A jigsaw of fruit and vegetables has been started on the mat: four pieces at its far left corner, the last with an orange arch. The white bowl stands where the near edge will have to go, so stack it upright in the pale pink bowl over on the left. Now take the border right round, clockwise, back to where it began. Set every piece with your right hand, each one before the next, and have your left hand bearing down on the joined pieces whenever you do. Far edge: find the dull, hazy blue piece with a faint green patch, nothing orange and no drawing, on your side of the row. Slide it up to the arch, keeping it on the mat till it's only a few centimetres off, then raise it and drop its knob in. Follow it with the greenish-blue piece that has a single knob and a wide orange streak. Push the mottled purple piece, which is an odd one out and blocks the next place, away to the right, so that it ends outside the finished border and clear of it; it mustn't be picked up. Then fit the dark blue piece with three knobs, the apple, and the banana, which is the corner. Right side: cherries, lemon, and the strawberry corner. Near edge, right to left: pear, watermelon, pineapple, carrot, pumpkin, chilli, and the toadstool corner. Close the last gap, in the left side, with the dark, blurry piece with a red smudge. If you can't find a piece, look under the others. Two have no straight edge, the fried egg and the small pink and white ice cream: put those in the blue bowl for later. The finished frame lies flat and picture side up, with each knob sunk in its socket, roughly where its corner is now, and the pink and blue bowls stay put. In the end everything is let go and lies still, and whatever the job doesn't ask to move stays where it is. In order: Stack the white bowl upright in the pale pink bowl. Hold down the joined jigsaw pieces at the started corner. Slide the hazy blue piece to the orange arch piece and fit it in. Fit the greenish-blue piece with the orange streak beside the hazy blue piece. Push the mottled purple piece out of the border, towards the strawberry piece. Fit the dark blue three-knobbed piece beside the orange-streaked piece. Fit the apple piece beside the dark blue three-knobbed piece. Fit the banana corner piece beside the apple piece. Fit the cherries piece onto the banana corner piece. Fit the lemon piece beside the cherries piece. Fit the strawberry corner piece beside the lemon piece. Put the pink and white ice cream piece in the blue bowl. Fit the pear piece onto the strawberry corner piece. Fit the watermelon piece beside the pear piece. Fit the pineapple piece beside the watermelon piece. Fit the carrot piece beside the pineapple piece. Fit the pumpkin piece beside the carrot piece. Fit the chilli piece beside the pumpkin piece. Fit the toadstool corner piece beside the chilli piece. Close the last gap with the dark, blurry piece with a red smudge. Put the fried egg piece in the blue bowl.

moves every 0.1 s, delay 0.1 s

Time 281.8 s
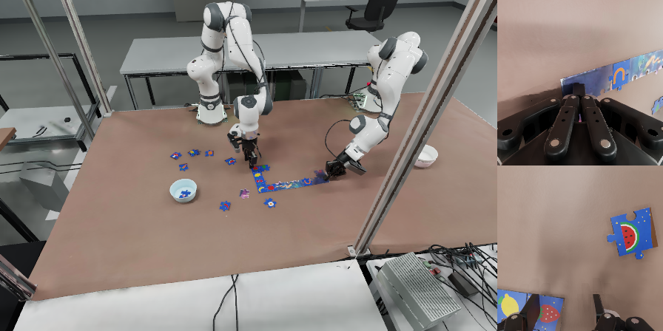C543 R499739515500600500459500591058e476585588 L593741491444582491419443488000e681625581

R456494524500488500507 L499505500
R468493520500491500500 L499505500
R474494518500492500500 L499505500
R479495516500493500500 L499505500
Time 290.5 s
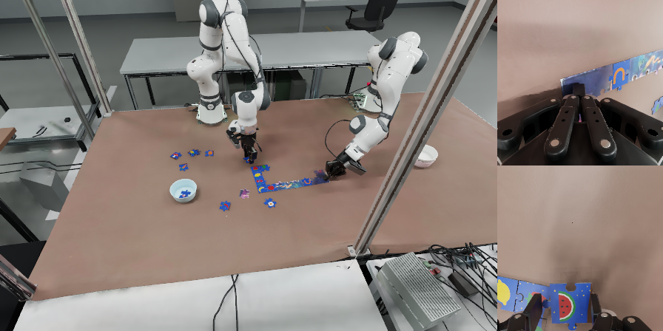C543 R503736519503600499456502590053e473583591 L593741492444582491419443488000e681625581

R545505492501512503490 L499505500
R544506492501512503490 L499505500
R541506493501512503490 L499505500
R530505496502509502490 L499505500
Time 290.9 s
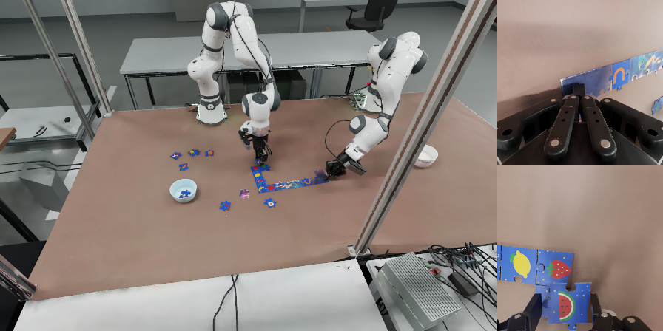C543 R516737516502600498465502594053e480586590 L593741492444582491419443488000e681625581

R525505497502508502490 L499505500
R521505497502508502490 L499505500
R519504498502508502490 L499505500
R518504499501507501490 L499505500
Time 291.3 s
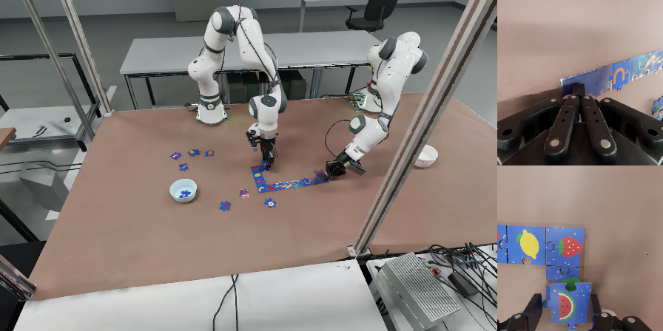C543 R524739514501600499471502596053e485590589 L593741492444582491419443488000e681625581

R516503501501506501490 L499505500
R512502502501505501490 L499505500
R510501502501505502490 L499505500
R510501502501505502490 L499505500
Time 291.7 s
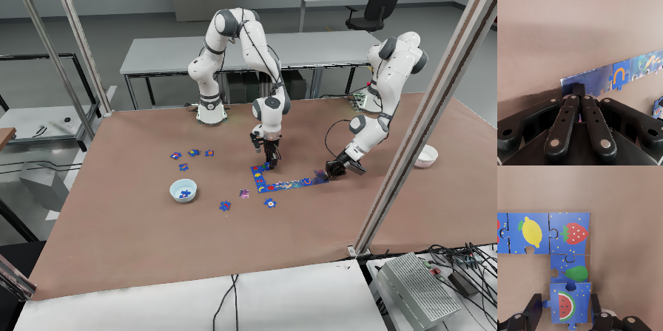C543 R528740513501600498474502597053e487592589 L593741492444582491419443488000e681625581

R511501502502505502490 L499505500
R511501502502505502490 L499505500
R510500502501504501490 L499505500
R507500502501504501490 L499505500
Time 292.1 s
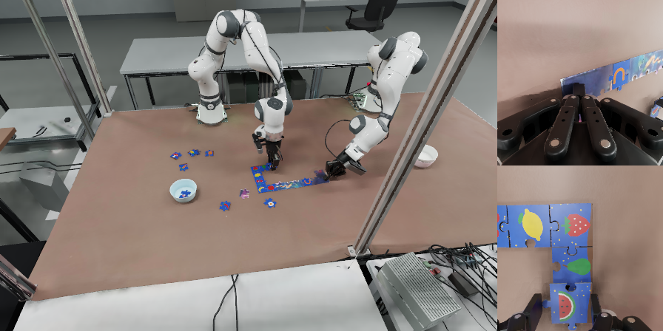C543 R530741513501600499476501597053e489593588 L593741492444582491419443488000e681625581

R504499504501503501490 L499505500
R503498504501503502490 L499505500
R503498504501503502490 L499505500
R503498504501503502490 L499505500
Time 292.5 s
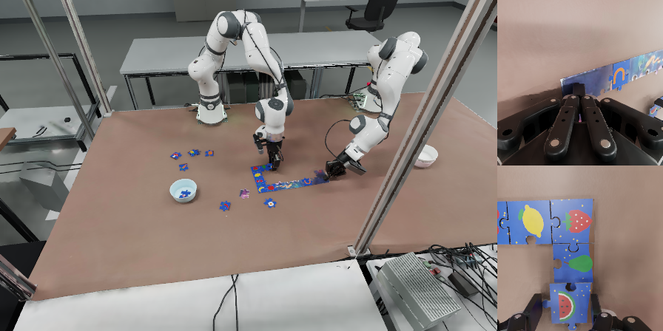C543 R531741513501600499477501597053e490594588 L593741492444582491419443488000e681625581

R501498503 L499505500
R499498500 L499505500
R497499499 L499505500
R496499498 L499505500
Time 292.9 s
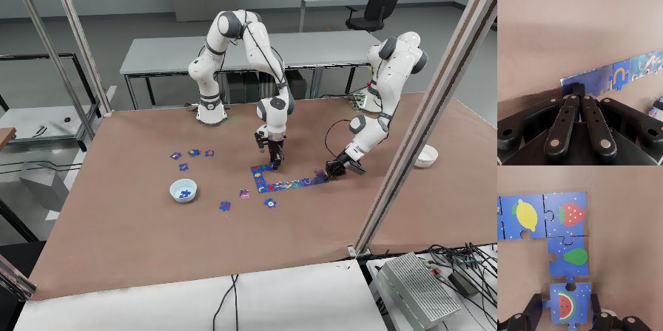C543 R533741514500600500479500598053e490594589 L593741492444582491419443488000e681625581

R497500498 L499505500
R498500499 L499505500
L499505500
L499505500
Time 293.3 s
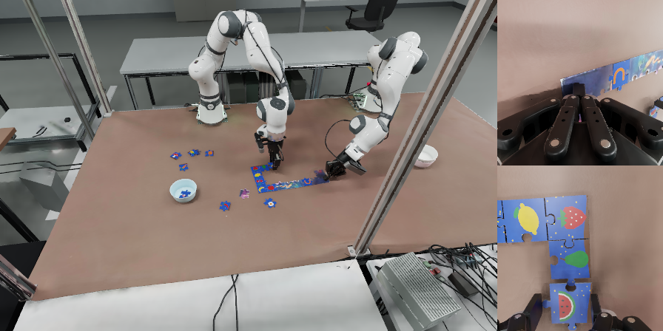C543 R532741513500600500479500598053e490594589 L593741492444582491419443488000e681625581

L499505500
R500502500 L499505500
R500504500 L499505500
R500505500 L499505500
R501507500 L499505500
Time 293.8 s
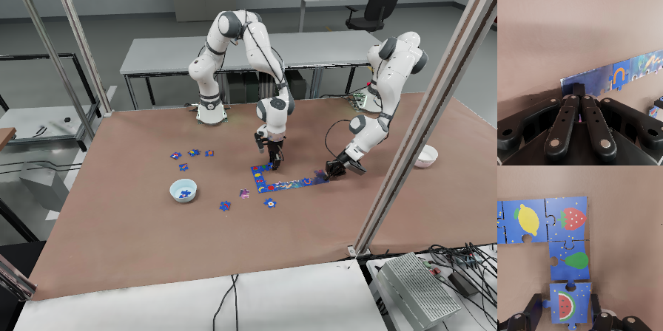C543 R531741513499600500479500598053e491594589 L593741492444582491419443488000e681625581

R502505500 L499505500
R502504500 L499505500
R503502500 L499505500
R503501500 L499505500
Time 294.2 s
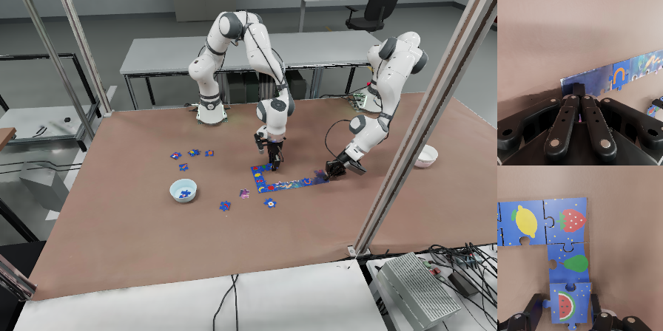C543 R531742513498600500479500598053e491595589 L593741492444582491419443488000e681625581

R503500500 L499505500
R503501500 L499505500
R503501500 L499505500
R502501500 L499505500
L499505500
L499505500
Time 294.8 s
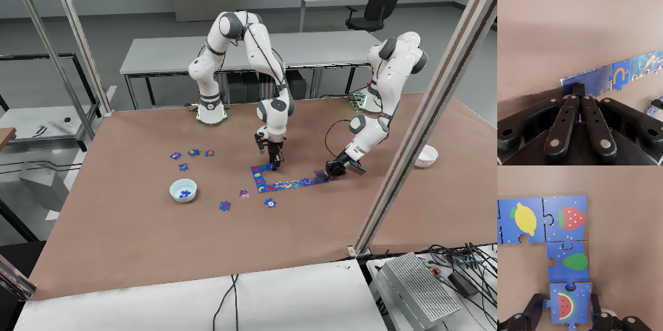C543 R532742514498600500478500598053e491595589 L593741492444582491419443488000e681625581

L499505500
L499505500
L499505500
L499505500
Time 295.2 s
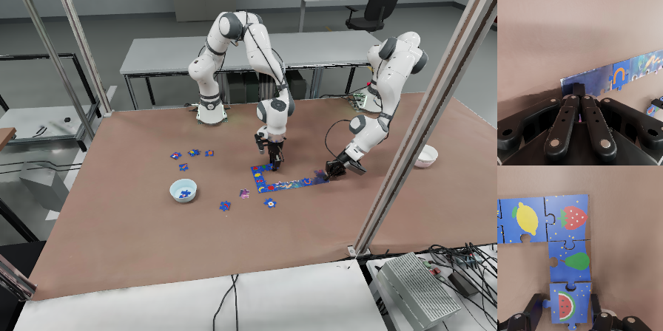C543 R532742513499600499479500598053e491595589 L593741492444582491419443488000e681625581

L499505500
L499505500
L499505500
L499505500
L499505500
R500500501500499499514 L499505500
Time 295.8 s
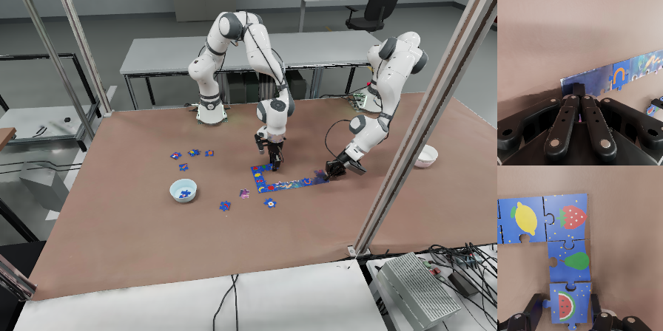C543 R532743513499600500479500598053e491595588 L593741492444582491419443488000e681625581

R500499501500499499509 L499505500
R499500501500499500509 L499505500
L499505500
L499505500
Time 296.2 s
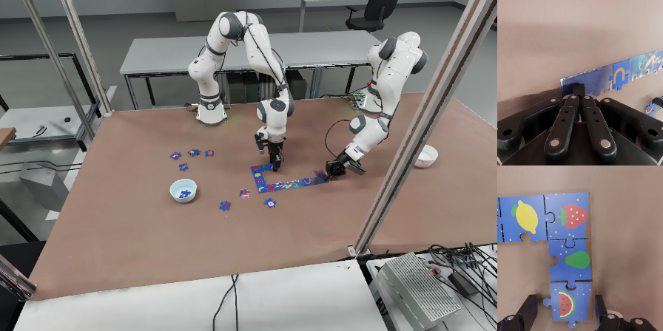C543 R532743513500600500479500598062e491595588 L593741492444582491419443488000e681625581

L499505500
L499505500
L499505500
L499505500
L499505500
R500501499 L499505500
R501502499500501500500 L499505500
R501503499 L499505500
R501503499 L499505500
R501503499 L499505500
R501503499 L499505500
R502502499 L499505500
R502502499 L499505500
R502501499 L499505500
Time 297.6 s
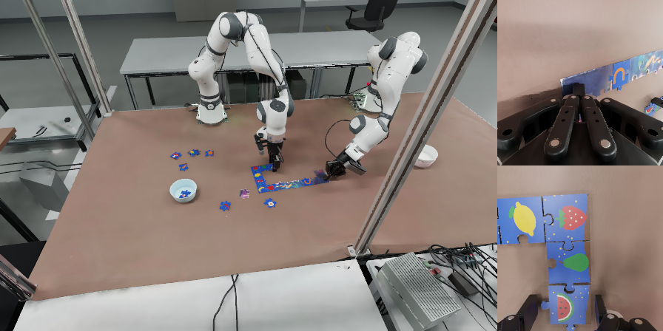C543 R532743514499600500479500598062e491595588 L593741492444582491419443488000e681625581

R502501499 L499505500
R502500499 L499505500
R502500499 L499505500
R502500499 L499505500
R502500499 L499505500
R501500498 L499505500
L499505500
L499505500
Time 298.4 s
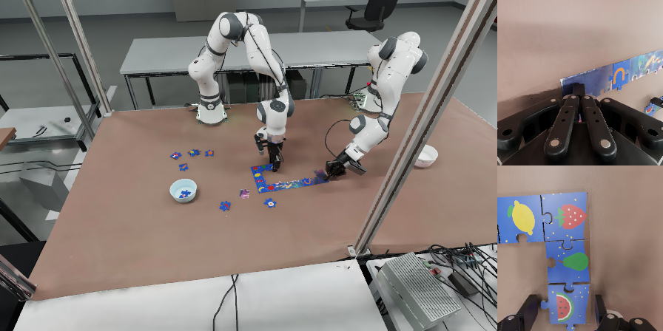C543 R532744513500600500479500598062e491595588 L593741492444582491419443488000e681625581

L499505500
L499505500
L499505500
L499505500
L499505500
R500500501501500500494 L499505500
R500500501501500500495 L499505500
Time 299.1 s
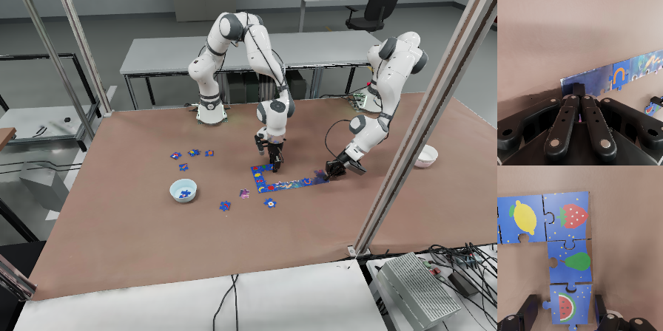C543 R532744513500600500480500598062e492596588 L593741492444582491419443488000e681625581

R500500501501500500490 L499505500
R500500501501500500495 L499505500
R500500501501500500460 L499505500
R500501501500500500460 L499505500
